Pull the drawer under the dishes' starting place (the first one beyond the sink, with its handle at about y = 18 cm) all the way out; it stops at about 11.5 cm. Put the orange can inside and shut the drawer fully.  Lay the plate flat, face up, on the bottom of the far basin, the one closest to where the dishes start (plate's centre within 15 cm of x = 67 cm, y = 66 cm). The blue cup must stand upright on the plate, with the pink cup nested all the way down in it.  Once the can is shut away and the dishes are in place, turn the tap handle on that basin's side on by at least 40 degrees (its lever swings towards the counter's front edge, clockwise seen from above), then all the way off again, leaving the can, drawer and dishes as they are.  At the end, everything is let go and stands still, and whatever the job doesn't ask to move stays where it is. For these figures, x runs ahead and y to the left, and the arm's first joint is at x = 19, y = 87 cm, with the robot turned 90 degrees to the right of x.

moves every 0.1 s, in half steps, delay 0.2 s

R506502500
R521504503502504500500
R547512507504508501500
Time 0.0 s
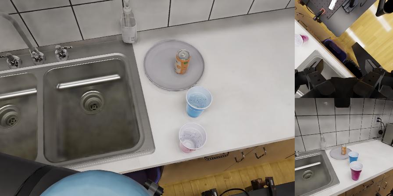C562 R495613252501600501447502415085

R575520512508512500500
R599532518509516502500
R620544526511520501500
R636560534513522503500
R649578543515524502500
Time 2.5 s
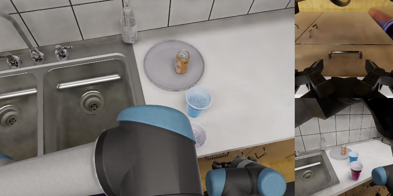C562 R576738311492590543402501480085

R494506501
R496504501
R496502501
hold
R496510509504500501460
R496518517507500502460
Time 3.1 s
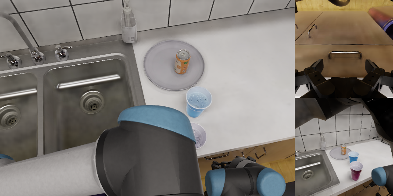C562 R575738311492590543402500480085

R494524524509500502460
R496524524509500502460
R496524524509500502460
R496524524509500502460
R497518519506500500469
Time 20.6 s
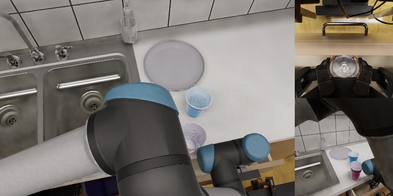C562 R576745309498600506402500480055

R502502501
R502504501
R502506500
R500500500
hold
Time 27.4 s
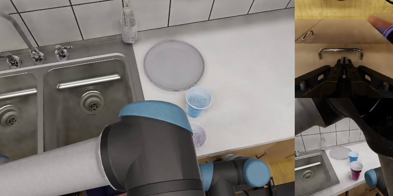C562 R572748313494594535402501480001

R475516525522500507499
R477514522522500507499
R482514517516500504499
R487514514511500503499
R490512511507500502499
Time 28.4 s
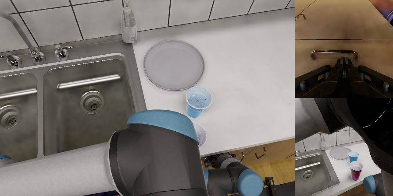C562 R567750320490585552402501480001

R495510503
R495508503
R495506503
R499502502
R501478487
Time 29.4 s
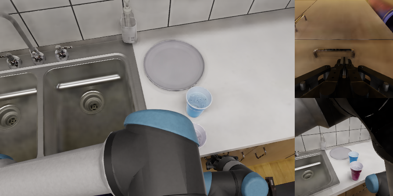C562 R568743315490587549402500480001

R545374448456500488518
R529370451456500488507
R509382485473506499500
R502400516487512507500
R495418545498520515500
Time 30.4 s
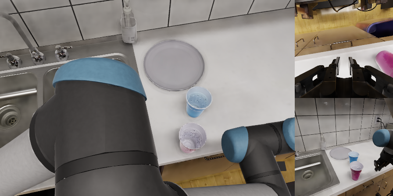C562 R575703314486598517401487496019

R502488500
R502488500
R504488499
R504490499
R502492500
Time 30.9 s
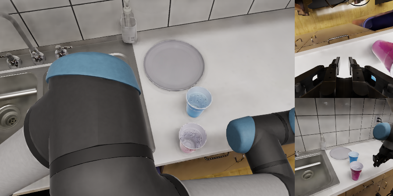C562 R575699317484597517401484501019

R502496500
hold
hold
hold
R502502510500502502500
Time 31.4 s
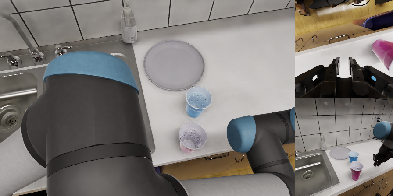C562 R575698317484597517401484501019

R507506537501508506500
R511512578501516512500
R510522621502522516500
R502530654501528522500
R488538676502532526500
R475542688500536531500
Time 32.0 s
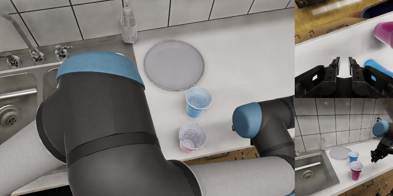C562 R578699332480596520403478511019

R459544690498536532500
R447542682494536533500
R436540663493532531500
R436536638492526527500
R441532603493520520500
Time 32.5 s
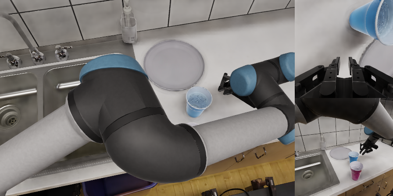C562 R571705373466590527417458537019

R459526566493512514500
R476518529496506507500
R490514509
R494512500
R494508501
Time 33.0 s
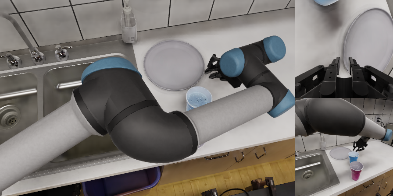C562 R563709390459587528428451548019

R494508501
R496508501
R496506501
R498504500
hold
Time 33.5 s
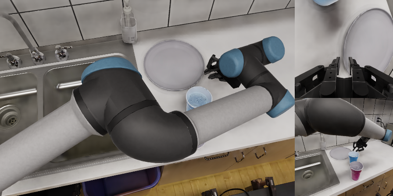C562 R562710390459587527428451548019

hold
hold
hold
R491522504
R476560512
R469576516
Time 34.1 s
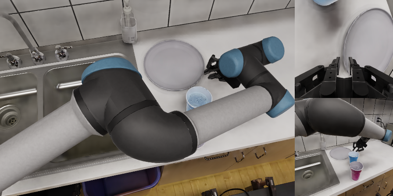C562 R562710390459587527428450548019

R478552510
R493516504
R498502500
hold
hold
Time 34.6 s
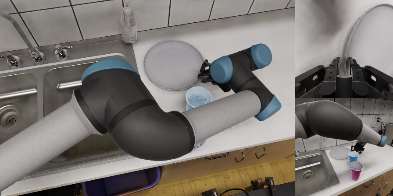C562 R558720392458587527428450548019

hold
hold
R500498500500500500481
R500498500500500500481
R500498500500500500481
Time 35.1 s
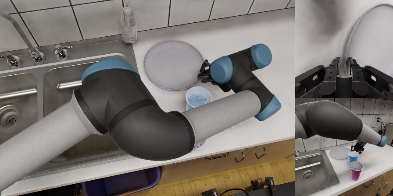C562 R558720392458587527428450548019

R502498500500500500494
R502498500500500500494
R502498500500500500494
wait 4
R500496500
R500490500
R502478500496500493494
R502464500492500485494
R504436499483500473494
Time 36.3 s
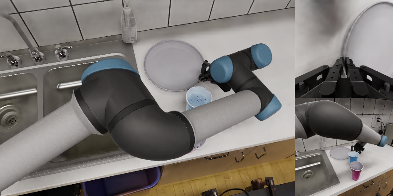C562 R558719392458587527428450548006

R506414499479500466494
R508398500476500461494
R508398500476500461494
R506398500476500463494
R504400501476500463494
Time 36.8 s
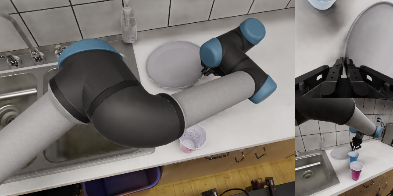C562 R559706391478597513420475554006

R502400501476498461494
R501402504475498459494
R501406504476500461494
R499412504478500460494
R499420502485500475494
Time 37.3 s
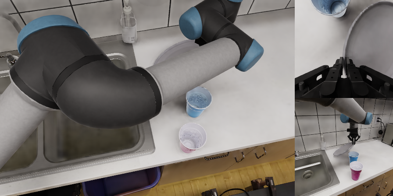C562 R560686391508599493417510554006

R499424502495500487494
R501448504
R503470503
R502486501
R500488502
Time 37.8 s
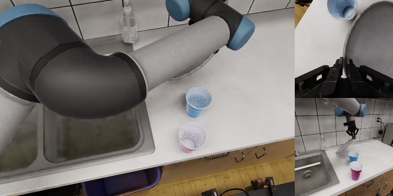C562 R560673391521597485419526553006

R500490502
R502490501
R500492502
R500494500
R500496500
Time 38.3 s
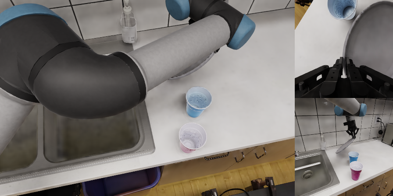C562 R560672391521597485419526553006

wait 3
R492500502
R471498507
R437498512
R399498517
R366498515
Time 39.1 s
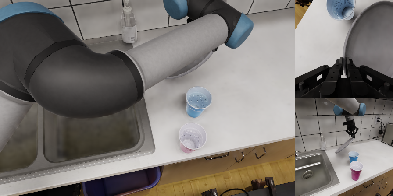C562 R557671392522597485420526553006

R338498510
R316500499
R300504484
R290506468
R286510451
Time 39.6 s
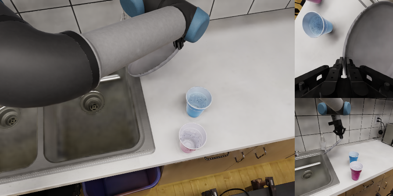C562 R524671394522597485420526553006

R288512436
R296516419
R312516409
R334518406
R358518410
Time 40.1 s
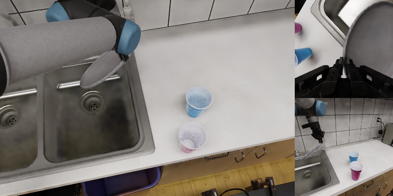C562 R477673380522597486420526553006

R385516418
R414514435
R446510458
R475508482
R492504494
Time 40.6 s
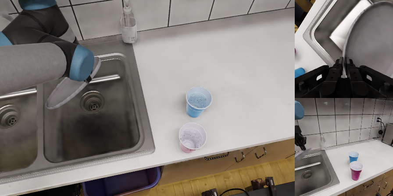C562 R450676362522596486420526553006

R498504499
R498504499
R498504499
hold
R504522501499500504494
R522574507502500516494
R543644508508500531494
R563706503513500542494
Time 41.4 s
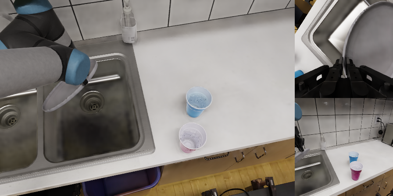C562 R449679361520597486419525553006

R567740487520502548494
R563748472527502549494
R549732457534504547494
R533696451536502538494
R517650452532502529494
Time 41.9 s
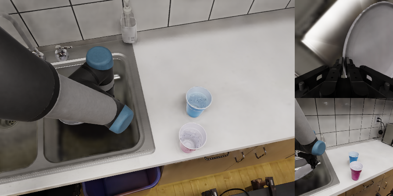C562 R461725360488599501417489555006

R506592466521502517494
R500542482508502508495
R498512492
R499504496
R500504498
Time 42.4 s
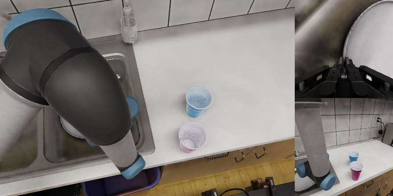C562 R464749353472594519422466552005

R500504498
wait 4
R502504500
R502506500
R502504500500500500515
R500500500500500500515
R502498500500500500515
R502498500500500500506
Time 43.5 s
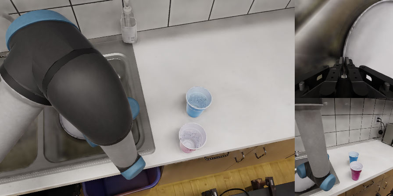C562 R464751353471594518422466552010

R505482497
R511466495
R511430495496500491508
R508408498489500482508
R504390499483502473508
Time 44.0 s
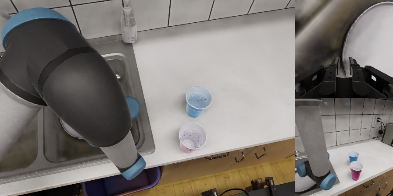C562 R465748352471594518422466552020

R502392500480502470500
R502392500480502468500
R500392500480500468500
R500428500487500481500
R498466500494500491500
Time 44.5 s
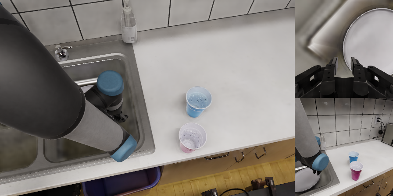C562 R466725351492600505418490556028

hold
hold
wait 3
R515494509
R560480526499500496500
R625458547498500492500
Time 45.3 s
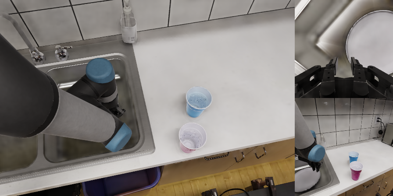C562 R466718351498600501417498556028

R686430561495500489500
R723402558493502487500
R738380544490502486500
R730368523490502486500
R705370504491500488500
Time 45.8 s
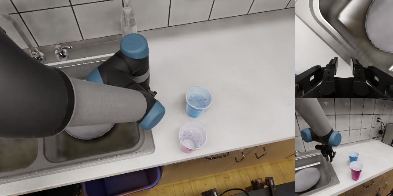C562 R500704362505600498418505557028

R661390493492502492500
R602428489495502495500
R548470492
R513498495
R503504497
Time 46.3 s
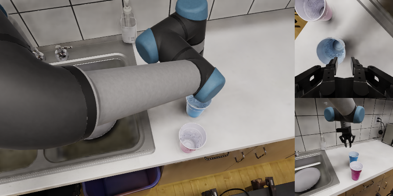C562 R537679364512599492419515557028

R503504497
R503506497
R501504498
hold
hold
hold
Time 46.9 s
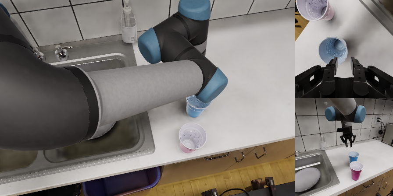C562 R538679363512599492419515557028

R502534500
R501598496
R499624494
R497584495
R498526499
hold
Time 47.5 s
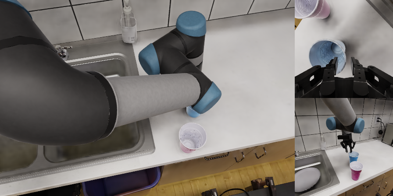C562 R538694363512599492419515557028

hold
hold
R500500498500500500472
R500500498500500500472
R500500500500500500473
R500498502500500500487
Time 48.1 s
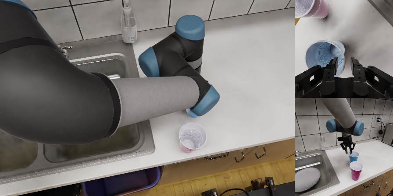C562 R538695362512599492419515557020

R500498502500500500494
R500500500500500500494
R500500500500500500494
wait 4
R496472501
R490446502500498500494
R478430501500488500494
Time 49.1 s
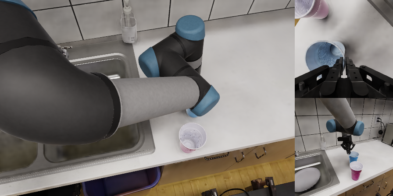C562 R538695362512599491419515557006

R468432504500478500494
R474458502500482500494
R486478503500492500494
R496496501
R496498501
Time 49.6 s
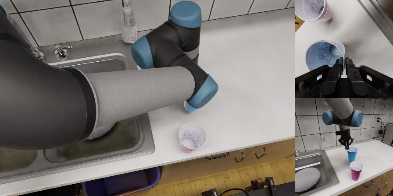C562 R533684362513599492414515549006

R499496502
R499496502
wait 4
R476502510500494500494
R410510537500478500494
R318520564500456500494
R230528576502436500494
R304518549502454500494
R277520531502448500494
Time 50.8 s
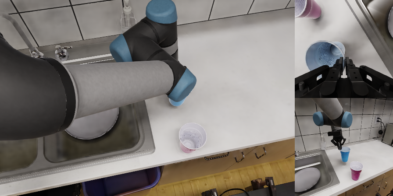C562 R513686370514599494407515534006

R246522508500440500494
R270522502500446500494
R288518479500448500494
R298516460500448500494
R262520440500438500494
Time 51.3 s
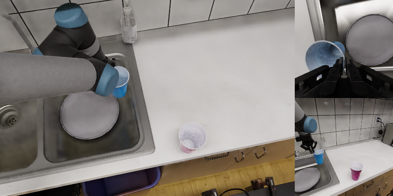C562 R461690374515599501401515493006

R352510453500460500494
R435506477500482500494
R486500495
hold
hold
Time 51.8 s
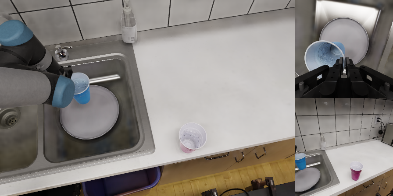C562 R427693366514599505408515463006

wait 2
R500520502
R504568507
R504626509
R503664503
R498660492
R497618488
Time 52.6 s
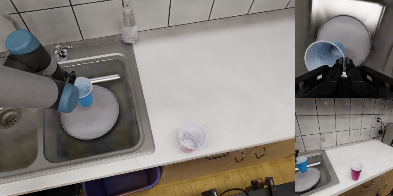C562 R427707367514599505408515463006

R498558492
R500518498
hold
hold
hold
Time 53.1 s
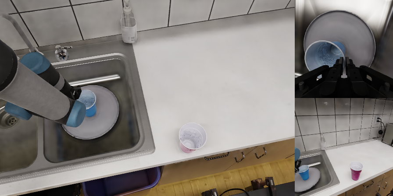C562 R427725366514599505408515463006

R500504502
R500506500
R500504500500500500522
R500502500500500500522
R500500500500500500522
R500500498500500500513
R497482497
R495466497
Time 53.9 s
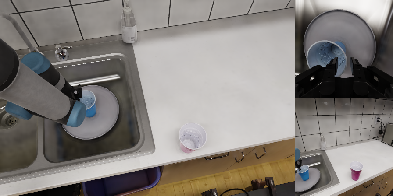C562 R427725366514599505408515463027

R509442494500508500500
R524434490500516500500
R522450490500514500500
R511476495500506500500
R501496498
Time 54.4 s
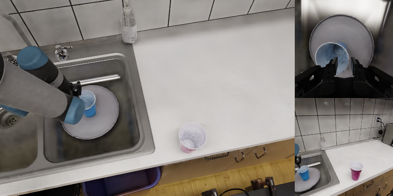C562 R429716364514599504406514468028

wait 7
R517496502
R562484501500506500500
R629468497500514500500
R694450484502522500500
R743438464502526500500
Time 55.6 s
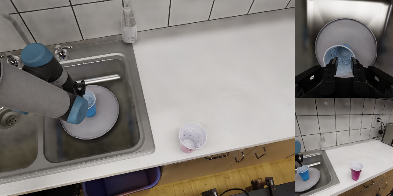C562 R436713364514599504405514471028

R770428434502530500500
R778420401500530500500
R679446426500520500500
R665446409500518500500
R662446391502520500500
